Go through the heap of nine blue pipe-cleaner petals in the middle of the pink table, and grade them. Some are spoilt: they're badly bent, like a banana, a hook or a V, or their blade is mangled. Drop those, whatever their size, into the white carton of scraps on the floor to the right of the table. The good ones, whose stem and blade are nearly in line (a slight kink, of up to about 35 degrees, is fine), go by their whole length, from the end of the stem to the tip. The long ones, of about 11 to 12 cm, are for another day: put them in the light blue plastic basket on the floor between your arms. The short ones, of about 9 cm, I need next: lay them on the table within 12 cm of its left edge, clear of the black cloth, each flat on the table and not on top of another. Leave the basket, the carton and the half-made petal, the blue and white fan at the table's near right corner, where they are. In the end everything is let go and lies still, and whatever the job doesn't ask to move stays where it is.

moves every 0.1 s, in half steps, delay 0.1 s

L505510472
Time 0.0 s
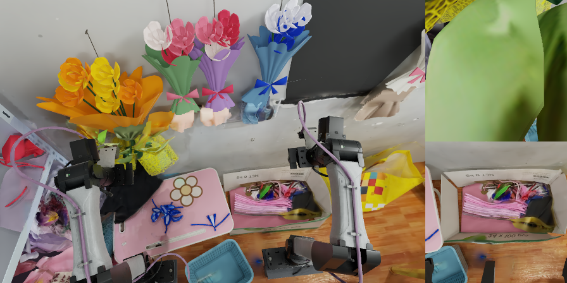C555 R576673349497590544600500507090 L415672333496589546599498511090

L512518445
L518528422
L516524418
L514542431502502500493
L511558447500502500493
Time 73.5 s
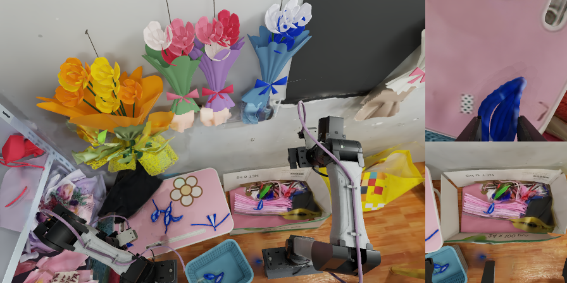C555 R576673349497590544600500507090 L391781296515598511558500418025

L514536490
L516534491
L518534489
L520532487499502494490
L520530487499502494490
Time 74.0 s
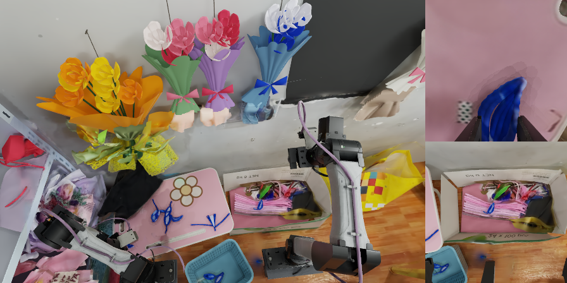C555 R576673349497590544600500507090 L390786296515598511557501418025

L520530487499502494490
L520528487499502494490
L523522486497502491490
L525516486497502491490
L525514486497502491490
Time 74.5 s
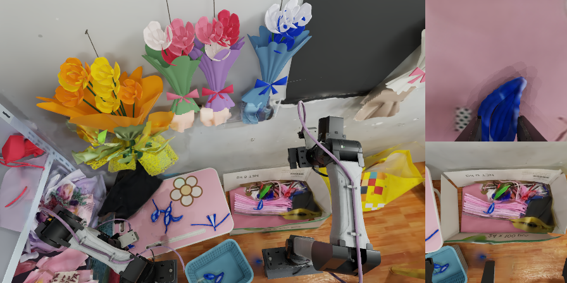C555 R576673349497590544600500507090 L389789296514598512557502418025

L527514484497502491490
L529514483497502491490
L527512484497502491490
L520506487499500494490
L518506489497502493490
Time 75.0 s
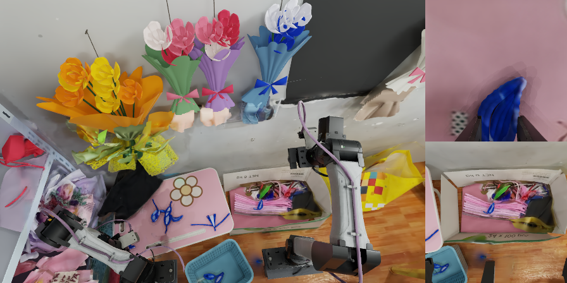C555 R576673349497590544600500507090 L390790296515598512557501418025

L514506490497502495490
L514506490497502495490
L518506489497502493490
L509502493495502495520
L502500498495502495520
L505480497495502495517
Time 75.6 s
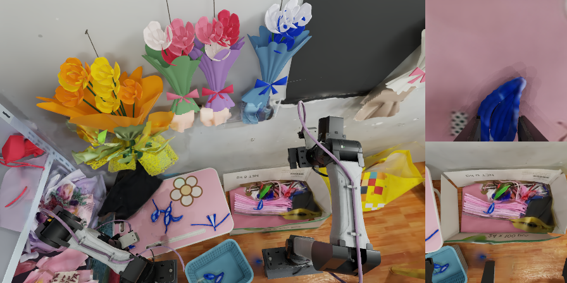C555 R576673349497590544600500507090 L390790296515598512557501418034

L500458498
L507410505
L512370514
L532374528497512504500
L559400537493522503500
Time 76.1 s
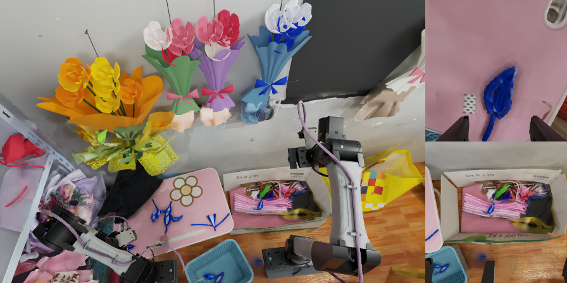C555 R576673349497590544600500507090 L390781296516598512556501417043

L585442535490530498495
L590464532488530500495
L577476536489528506495
L568480542492526511500
L561484549496524513500
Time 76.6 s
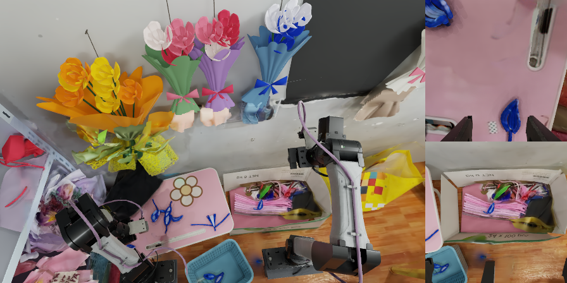C555 R576673349497590544600500507090 L406767307515599506532501405038

L559484549496522513500
L556484550498522514494
L553482558499522516494
L552480566501522516494
L553480568503522517500
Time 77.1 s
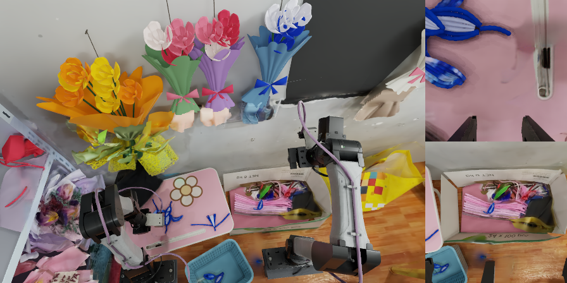C555 R576673349497590544600500507090 L421766317511599500509499400031

L551484559502520514500
L545488546498518514500
L534492536496514511500
L527492529498510512495
L522492524498508510495
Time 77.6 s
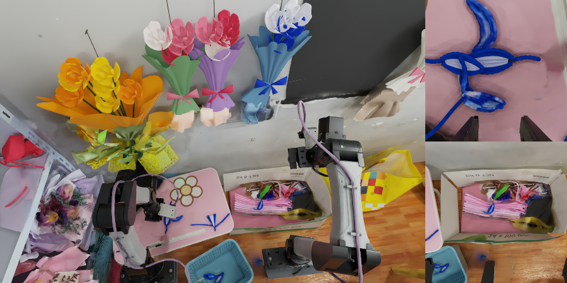C555 R576673349497590544600500507090 L432765328505600500491501400028

L519492521498508510500
L515492521499506508500
L511492520501504508500
L509492518501504506500
L509492516501504506500
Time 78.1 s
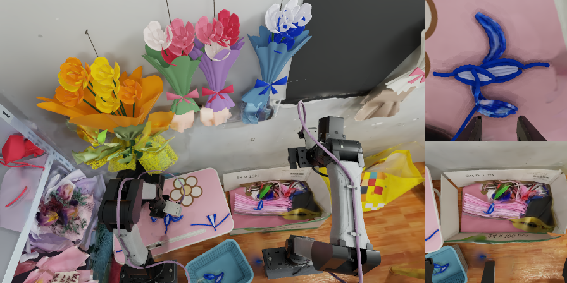C555 R576673349497590544600500507090 L437764331503600499484500401025

L509492518501504506500
L507492516501502506500
L505492515501502506500
L502492511501500506500
L500492510
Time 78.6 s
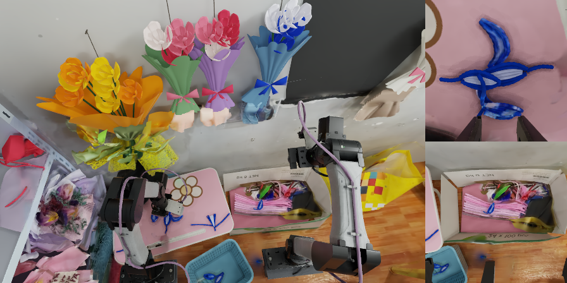C555 R576673349497590544600500507090 L439764332502600499481499402025

L499494508
L498494510
L498494510
L498492510
L498494510
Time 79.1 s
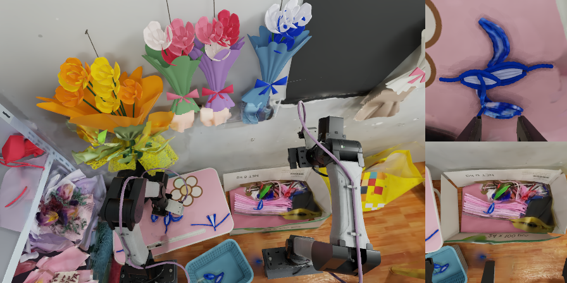C555 R576673349497590544600500507090 L439764333501600498481499402025

L499496506
L499496504
hold
hold
hold
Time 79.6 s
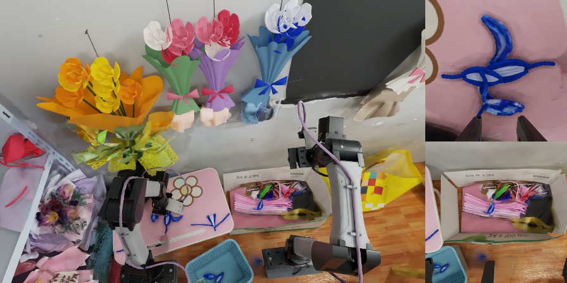C555 R576673349497590544600500507090 L439764333499600499482499402025

hold
L483518515502504498500
L465538528502508498500
L451558538502512498500
L442568541502514498500
L458570533504514499500
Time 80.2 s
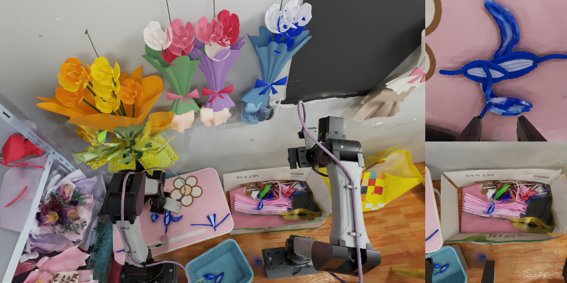C555 R576673349497590544600500507090 L435768336499600498481497402025

L473568528506514499500
L487552518506512499500
L492538513504508499500
L494530513506506499500
L494530509
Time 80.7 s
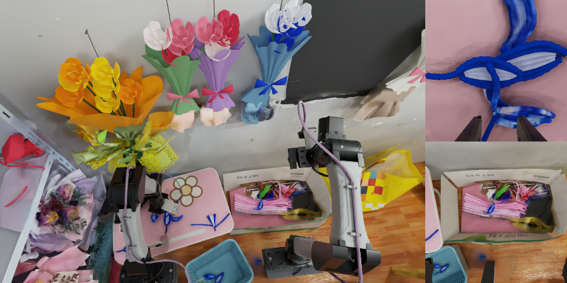C555 R576673349497590544600500507090 L430779339499600497475497403025

L493536503
L494534499
L494530499
L496526501
L496524501
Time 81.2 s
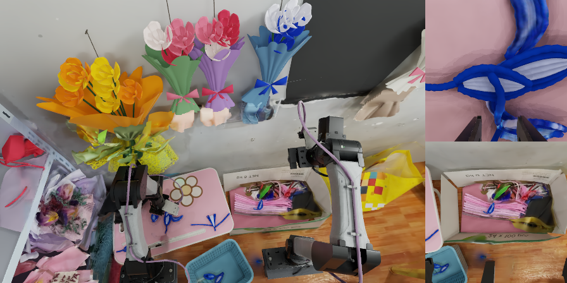C555 R576673349497590544600500507090 L430784340499600498474498403025

L494524499
L494522497
L494522497
L494522497
L494518497
